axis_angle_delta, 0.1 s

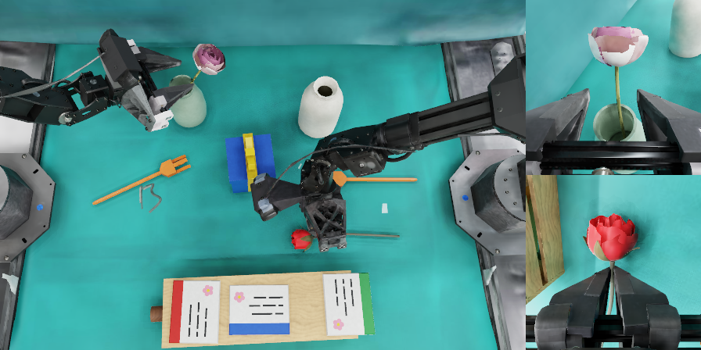R -56 -123 22, -40 -6 -91, 91 13 -40, 0. L 205 128 151, 49 -79 -36, -87 -47 -16, 43. Camera -222 0 827, 33 -2 -94, -1 -100 2

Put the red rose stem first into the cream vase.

right position: 0.5 0.1 1.1; rotation: 0.65 0.30 -0.70 0.1; gripper: 0.0
left position: -2.2 3.0 1.1; rotation: 0.81 0.58 0.08 7.7; gripper: 4.4
